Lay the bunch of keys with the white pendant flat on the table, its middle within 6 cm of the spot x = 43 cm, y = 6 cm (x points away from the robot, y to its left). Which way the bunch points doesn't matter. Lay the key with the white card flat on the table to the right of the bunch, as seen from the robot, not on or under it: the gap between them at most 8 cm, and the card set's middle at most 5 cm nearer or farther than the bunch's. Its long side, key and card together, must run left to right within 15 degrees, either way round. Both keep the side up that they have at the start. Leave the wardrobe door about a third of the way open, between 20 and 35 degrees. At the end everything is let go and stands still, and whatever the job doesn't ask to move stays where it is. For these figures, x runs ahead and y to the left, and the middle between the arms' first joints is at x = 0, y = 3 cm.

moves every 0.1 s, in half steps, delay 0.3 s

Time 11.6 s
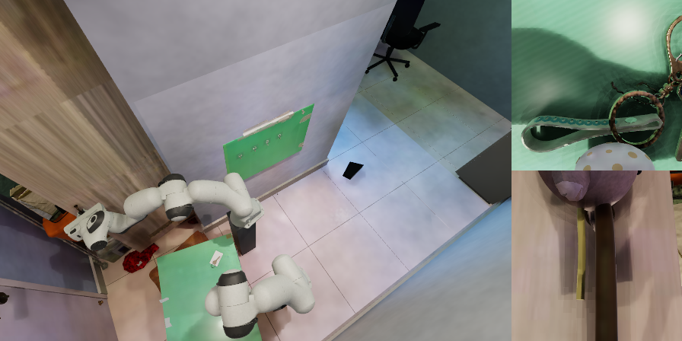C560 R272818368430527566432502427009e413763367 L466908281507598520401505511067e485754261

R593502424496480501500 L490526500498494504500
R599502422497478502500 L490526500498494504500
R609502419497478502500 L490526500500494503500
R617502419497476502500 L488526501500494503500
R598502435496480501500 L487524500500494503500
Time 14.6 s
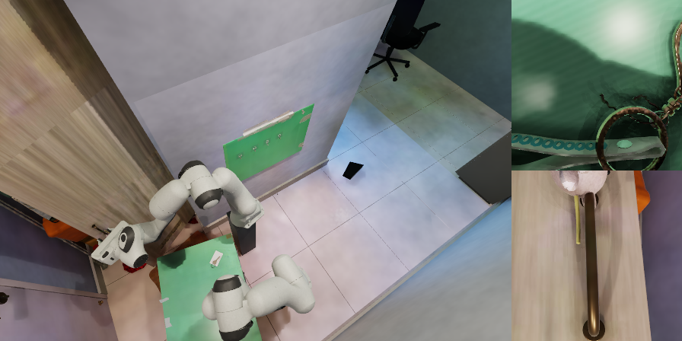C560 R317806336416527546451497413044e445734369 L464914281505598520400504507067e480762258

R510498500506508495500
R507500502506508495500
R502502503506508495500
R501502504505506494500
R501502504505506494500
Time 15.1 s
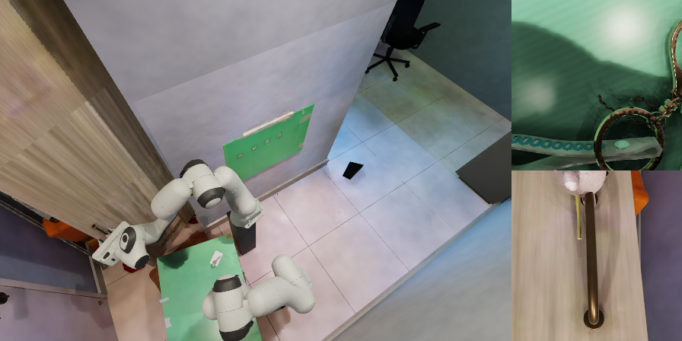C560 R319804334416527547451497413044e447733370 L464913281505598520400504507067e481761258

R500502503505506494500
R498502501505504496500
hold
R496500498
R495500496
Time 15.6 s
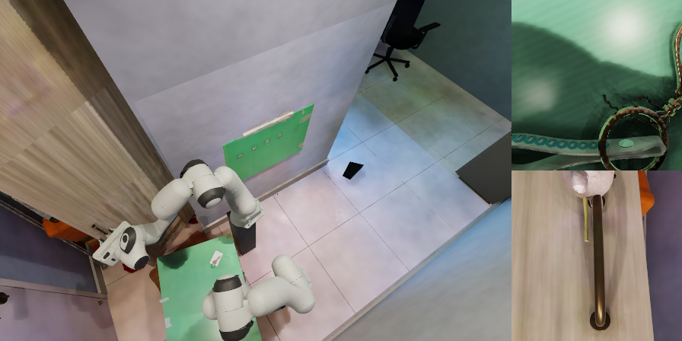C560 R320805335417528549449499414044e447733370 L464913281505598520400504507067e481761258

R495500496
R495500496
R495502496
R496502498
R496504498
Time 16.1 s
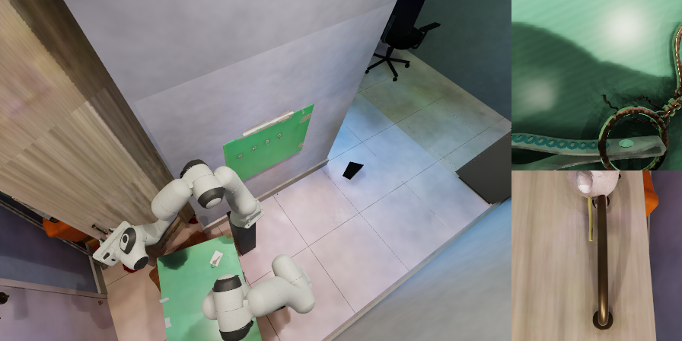C560 R320804335417528549449500414044e447733370 L464913281505598520400504507067e481761258

R496504498
R496504498
hold
hold
hold
L500500500502502499467
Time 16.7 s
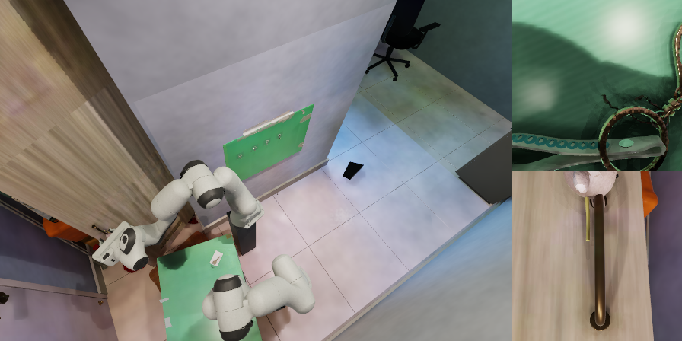C560 R319805335417528549449500414044e447734369 L464913281505598520400504507067e481761258

L500500500502502499467
L500500500502502499478
L499500498500500500494
L499500498500500500494
L498500497500500500493
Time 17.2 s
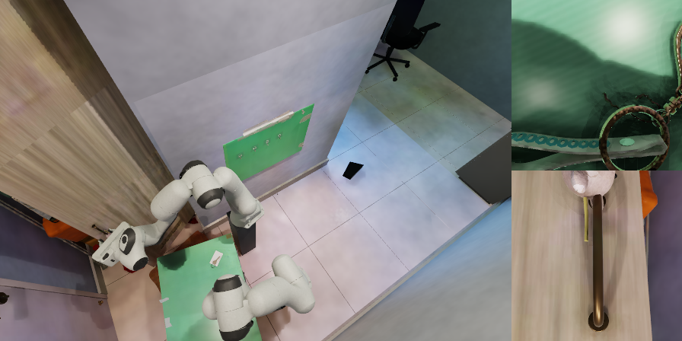C560 R319805335417528549449500414044e446734369 L464913281505598520400504507040e481761258

L499502498
L499502498
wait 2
L499490498500500500505
L499478498
L486456498
L478436497
L452440496
L434450494
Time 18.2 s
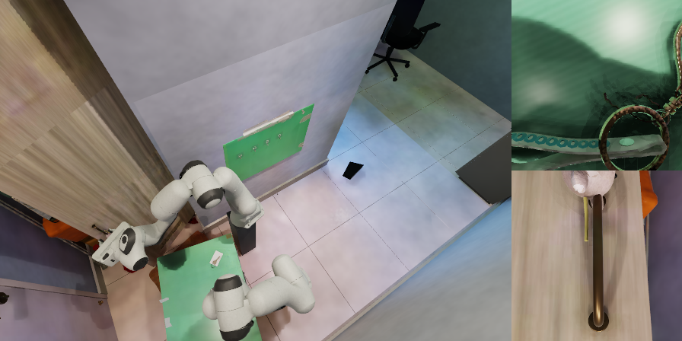C560 R319805335417528549449500414044e446734369 L463912281505598521400504507041e482759260

L430468497
L418484501
L412498503
L417506502
L412510498
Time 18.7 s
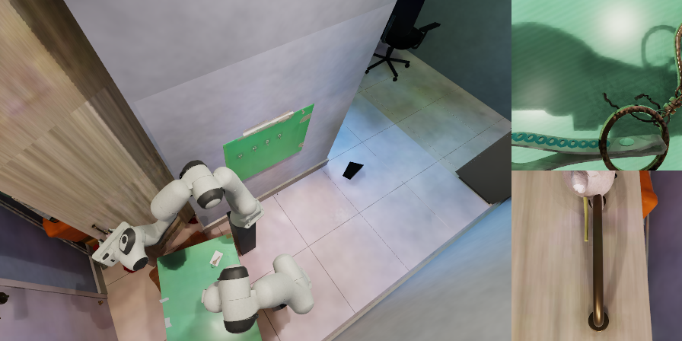C560 R319805335417528549449500414044e446734369 L452903279505598521400503509041e486751267

L409516498
L415520496
L419546498
L426570500496496495500
L444574502496496495500
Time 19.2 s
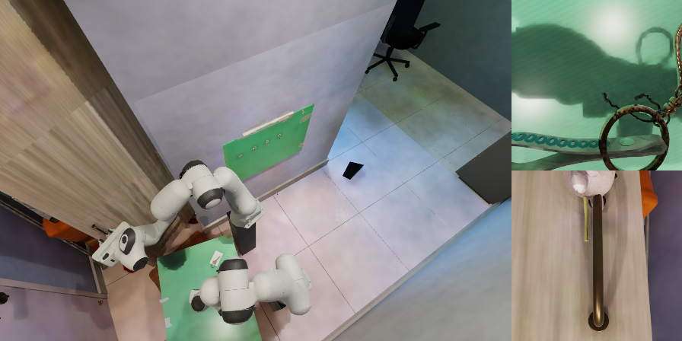C560 R319805335417528549449500414044e446734369 L437901278504598521400503509041e483753272

L464572502496496495500
L480564503
L490552503
L491542502
L492532503
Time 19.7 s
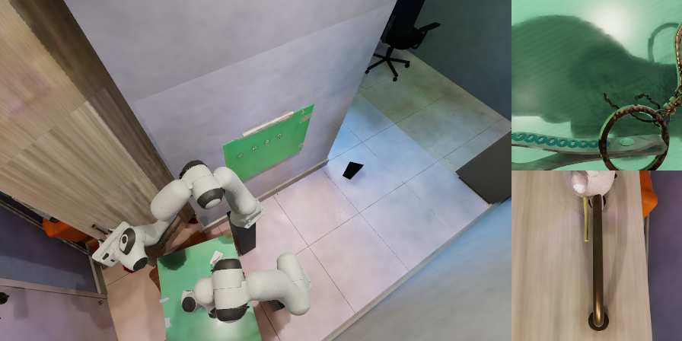C560 R319805335417528549449500414044e446734369 L428909278505597522400504509041e478759273

L491526502
L492522503
L494520502
L494520502496498501525
L494520502496498501525
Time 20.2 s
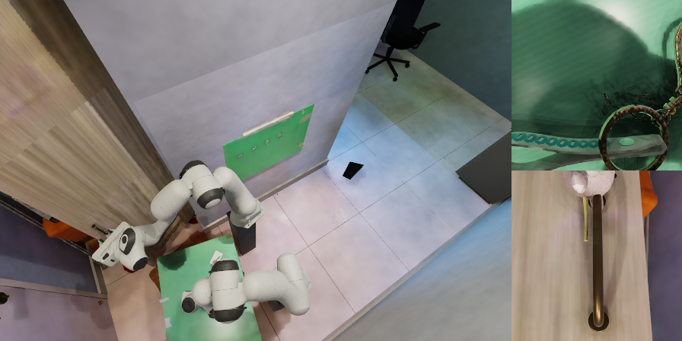C560 R319805335417528549449500414044e446734369 L427912278506597522400504508041e476763273

L496518501496498501519
L497514502
L498510501
hold
L501456504
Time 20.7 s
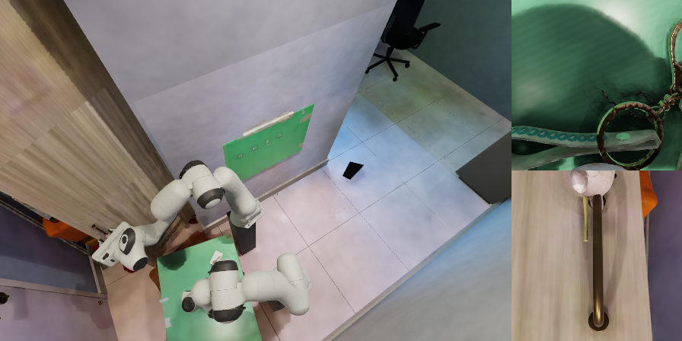C560 R319805335417528549449500414044e446734369 L427914278506598521400505508066e475764273

L503412510500504500500
L511408539503508500512
L527416567503514498512
L542436583505516496509
L550458595506516495500
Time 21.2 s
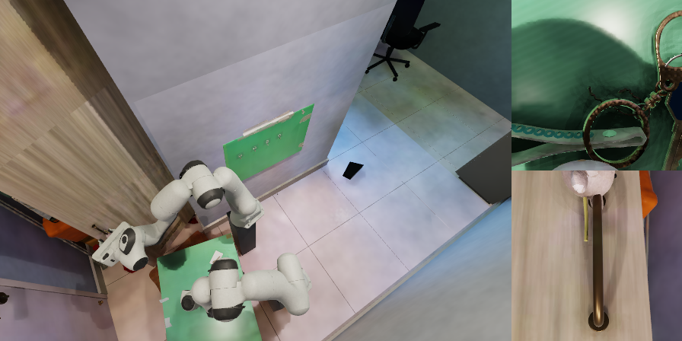C560 R319805335417528549449500414044e446734369 L424910279504598519400503508069e475763275

L553472598508516494500
L549478593506516495500
L546480593506514495500
L543480592505514496500
L541480592506514498500
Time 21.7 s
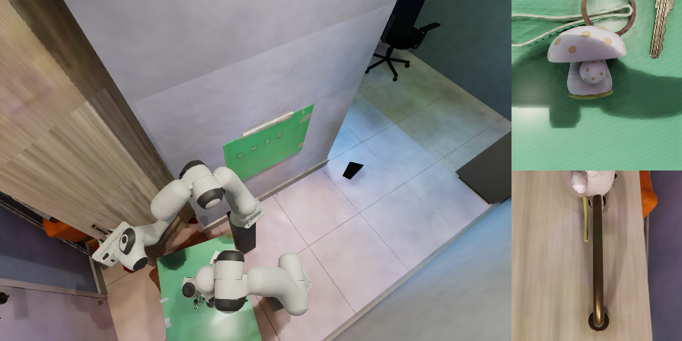C560 R319805335417528549449500414044e446734369 L429905296508597521402504519076e479757282

L541480592504516499500
L538482589504514499500
L538486581504514499500
L531486559503510500500
L528498544503508500500
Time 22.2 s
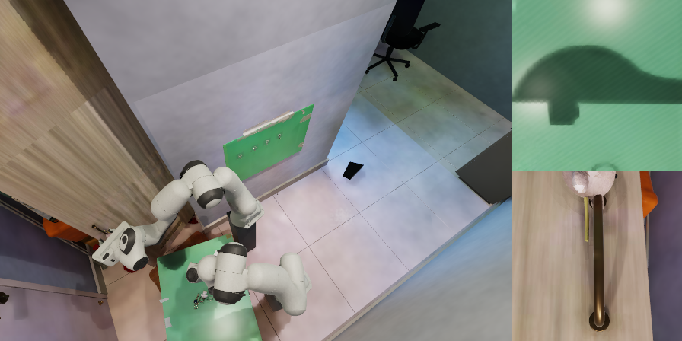C560 R319805335417528549449500414044e447734369 L434905314512597523404505528076e479756288

L525506534503506500500
L523514531504506499500
L521516529503506498500
L516514525502506499500
L511512524
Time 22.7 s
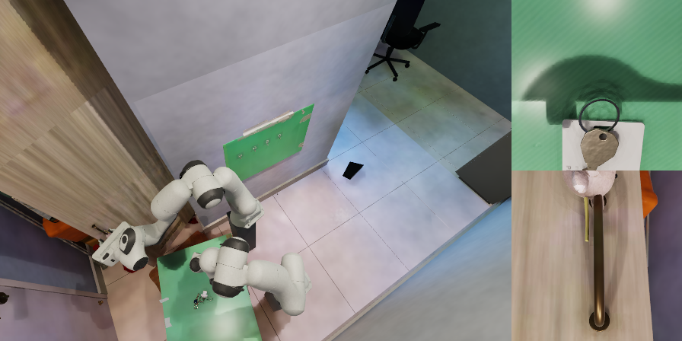C560 R319805335417528549449500414044e447734369 L437905324513596524406504534076e479757293

L507510522503504500500
L507510520
L506510518503504500500
L506508518
L503504515
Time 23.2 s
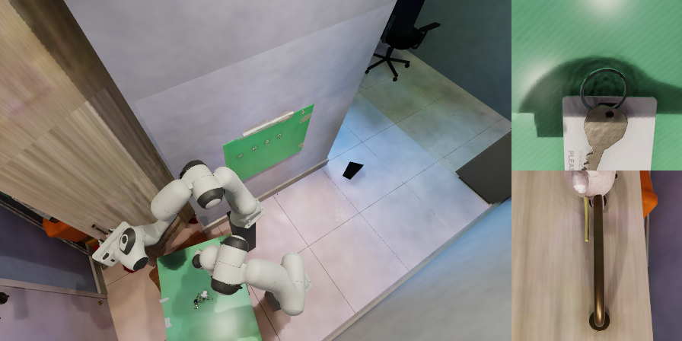C560 R319805335417528549449500414044e447734369 L439908328514596523407505537076e478759295

L503500510
L503498508
L504496505
L504496505
L502496503
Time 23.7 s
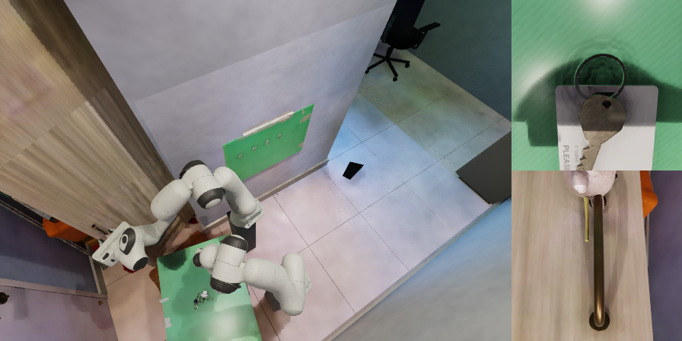C560 R319805335417528549449500414044e447734369 L439909330514596523407505538076e477761296

hold
hold
L502498496
L502498496
L502498496
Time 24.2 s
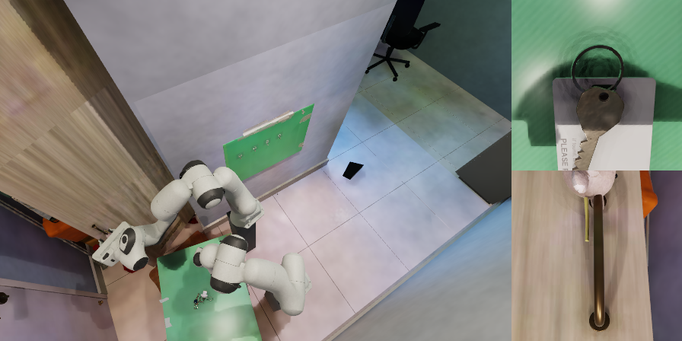C560 R319805335417528549449500414044e447734369 L440909331514596524408504538076e477761296

L503500498
L504500499
L504500499
hold
hold
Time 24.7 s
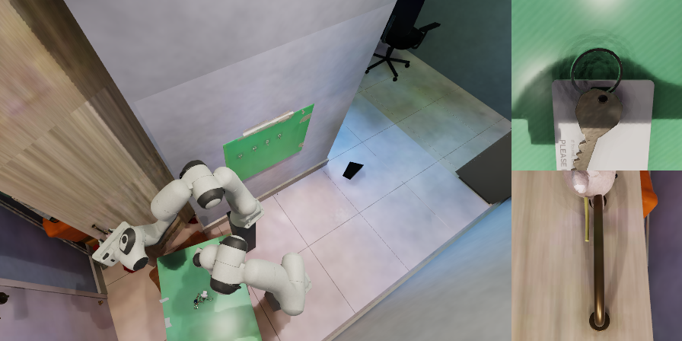C560 R319805335417528549449500414044e447734369 L439909331514596524407504538076e477761295

hold
hold
hold
L496514495
L494526492
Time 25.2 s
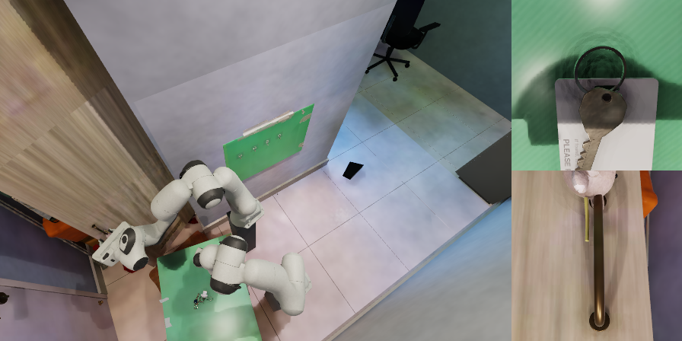C560 R319805335417528549449500414044e447734369 L440909331514596524408504538076e476761295

L490536490
L488540491
L485538493
L484534499
L484532502
L486526501
L486524501
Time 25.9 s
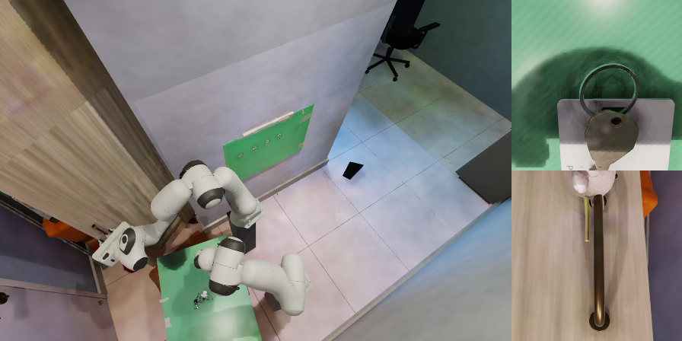C560 R319805335417528549449500414044e447734369 L440914329514596524408504538076e474764294

L486522501
L486520501
L487520500
L487520500
L487518500
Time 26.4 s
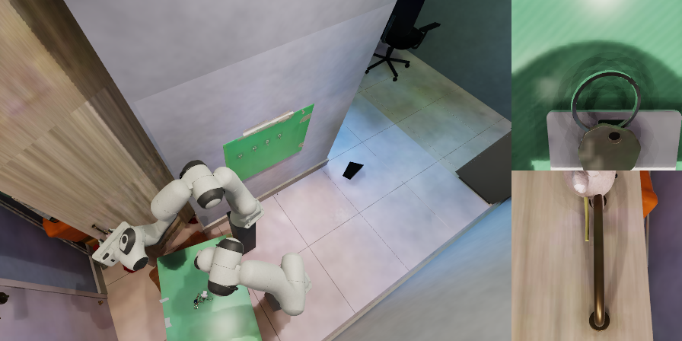C560 R319805335417528549449500414044e447734369 L440916329514596525408504538076e473767294

L487516500
L487512500
L487512500
L489510498
L492508499
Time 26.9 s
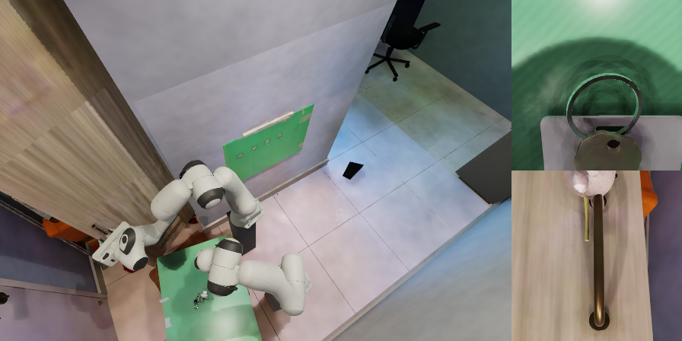C560 R319805335417528549449500414044e447734369 L440918329514596525408504538076e472768294

L494508499
L494508499
L494508499
L494508499
L494508499
L494508499
L494508499
L494508499
L494508499
L494504499
L494498499
L494500499500500500460
L494500499500500500460
L496500501500500500460
L500498503500500500460
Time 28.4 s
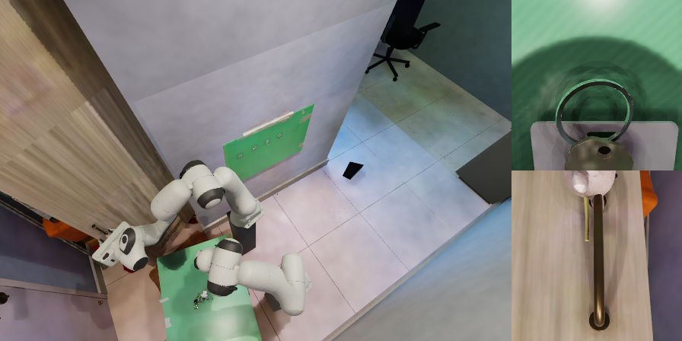C560 R319805335417528549449500414044e447734369 L439918329514596525408504538063e472768294

L501498502499500498460
L503498500499500498460
hold
hold
hold
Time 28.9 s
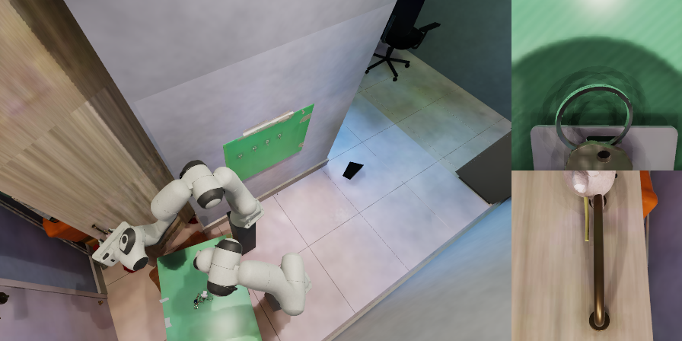C560 R319805335417528549449500414044e447734369 L438918329514596525407504538053e472768294

hold
L498470497499490498505
L494442495499480498500
L477432479499466498500
L467428465499456498500
L460442450499450498500
L458458439499448498500
L455474436500448497500
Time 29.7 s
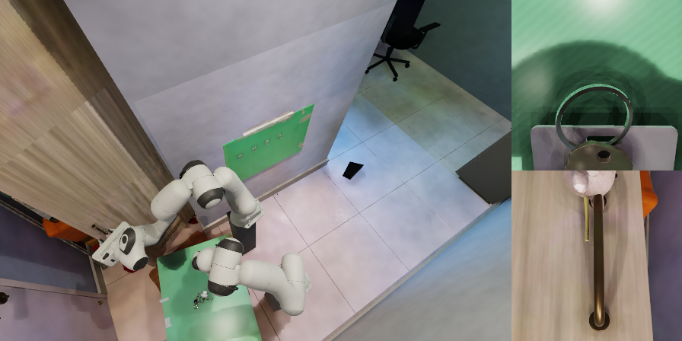C560 R319805335417528549449500414044e447734369 L434913327510596525404503527053e473766293

L450482440500446497500
L444486442500446497500
L441490447502446499500
L439492448502446499500
L439496448502446499500
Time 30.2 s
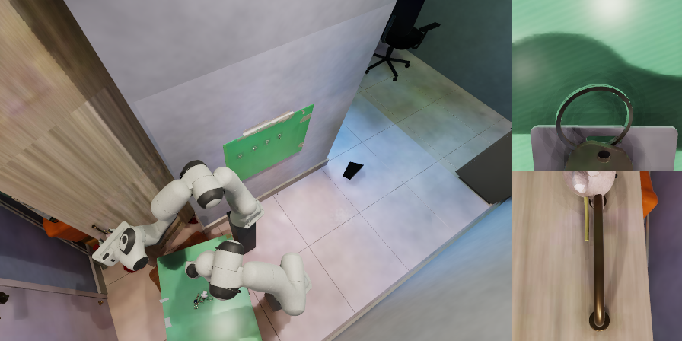C560 R319805335417528549449500414044e447734369 L424909316502597525400503497053e475763290

L439502448503446498500
L436506448503446498500
L444528454503448498500
L451546461502450499500
L469552478502464499500
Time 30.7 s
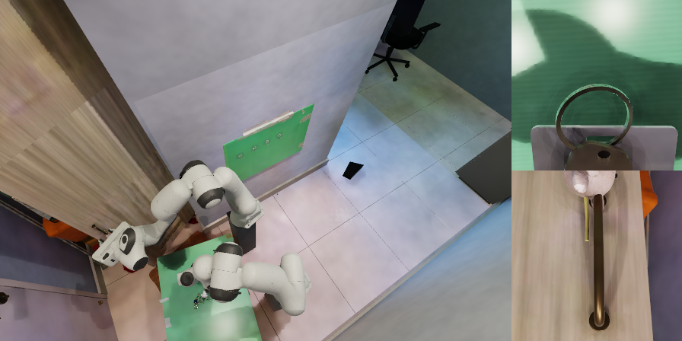C560 R319805335417528549449500414044e447734369 L413908305494597523406503467053e473765289

L480552490502476499500
L486540498501484502500
L489528498501488502500
L490518500501490504500
L490512500501492504500
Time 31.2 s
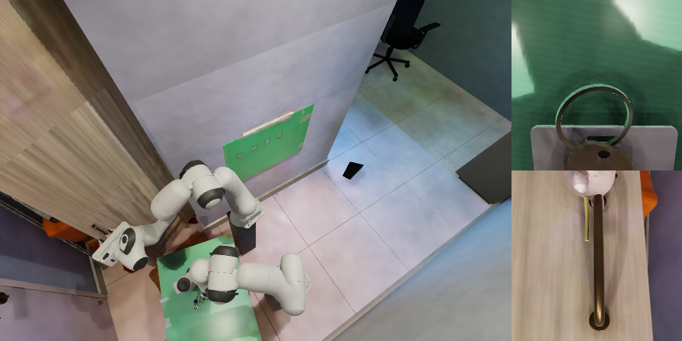C560 R319805335417528549449500414044e447734369 L408915300492597522413505451053e470771288

L493508500501492504500
L494506502502492503500
L494502502502492503519
L494500502502492503519
L494500502502492503514
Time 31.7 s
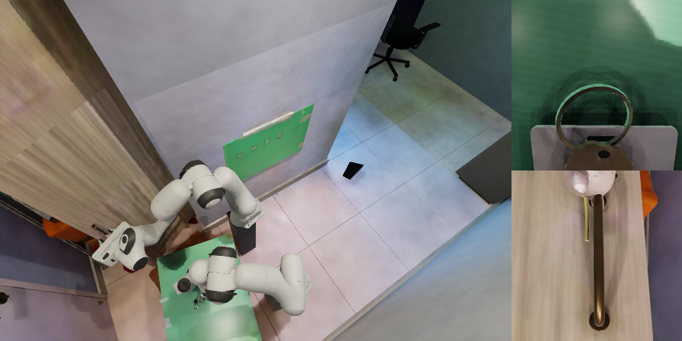C560 R319805335417528549449500414044e447734369 L407918300492597522414504450053e469774288

L496500501502492503500
L497500500502494503500
hold
L500460497
L502420499
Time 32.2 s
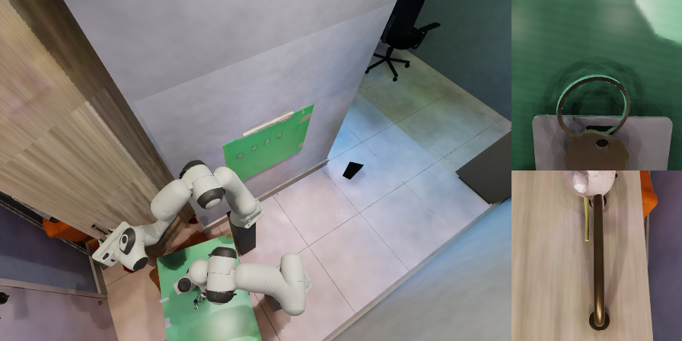C560 R319805335417528549449500414044e447734369 L407918300490597522415504448072e469774287

L510382493
L523354488
L544344475
L559344466500502493500
L572348459498502491500
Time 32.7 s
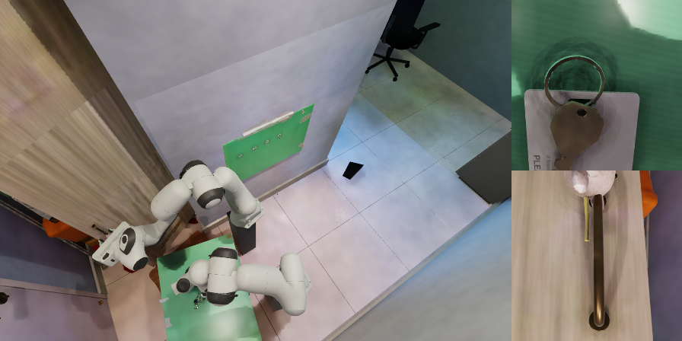C560 R319805335417528549449500414044e447734369 L404909299487596523416501446072e472768286

L577352460498502491500
L579356459497502492500
L580356461497502492500
L569394476498502491500
L559432489500502493500
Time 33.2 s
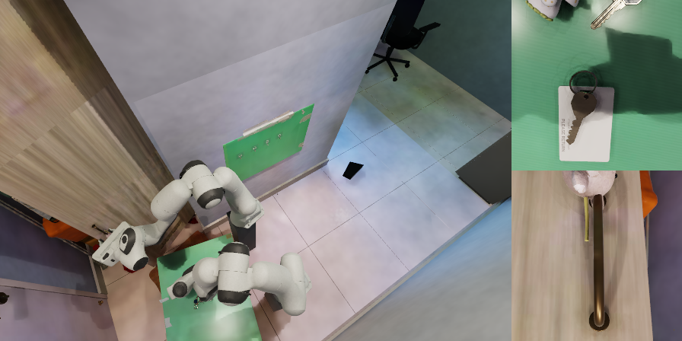C560 R319805335417528549449500414044e447734369 L408884292486596523416501446072e485749286

L548466502500502493500
L539488506498502491500
L534494505498502491500
L528494504500502493500
L521490502
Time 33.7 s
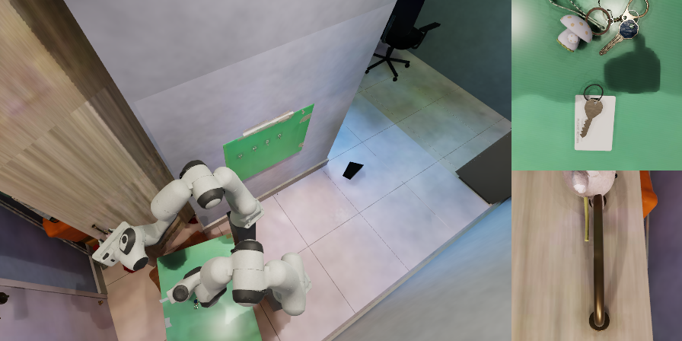C560 R319805335417528549449500414044e447734369 L413872288487596523416501446072e497739286

L516488501
L509490498
L504494499
hold
hold
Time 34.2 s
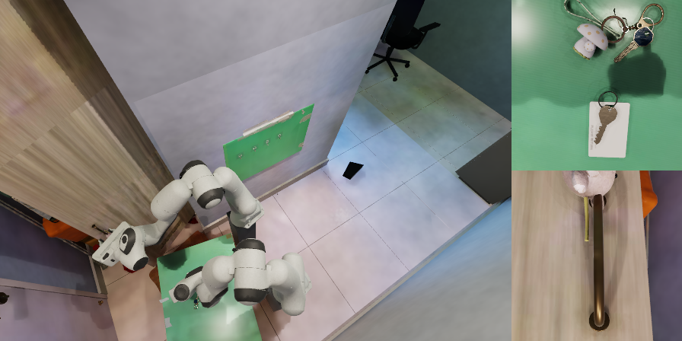C560 R319805335417528549449500414044e447734369 L417871289490597523415504447072e498738286

L496504501
L496504501
L496504501
L496504501
L496504501
L496504501
L496504501
L496504501
L496504501
L496504501
L496502501
L496502501
L496500501
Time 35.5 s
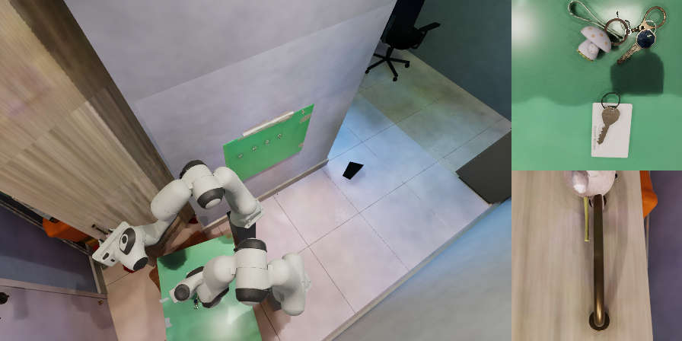C560 R319805335417528549449500414044e447734369 L417871289490597523415504447072e499738286

hold
hold
hold
hold
hold
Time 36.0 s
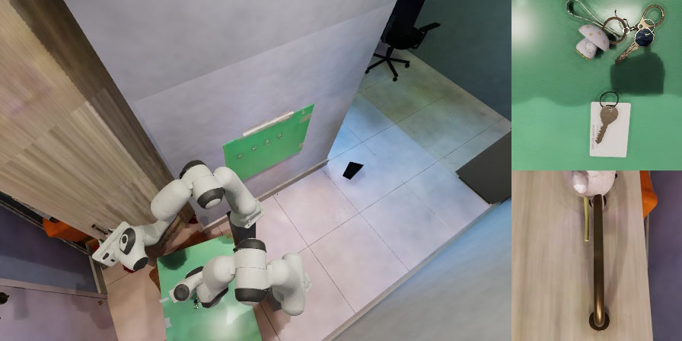C560 R319805335417528549449500414044e447734369 L417871289490597523415504447072e499738286

done
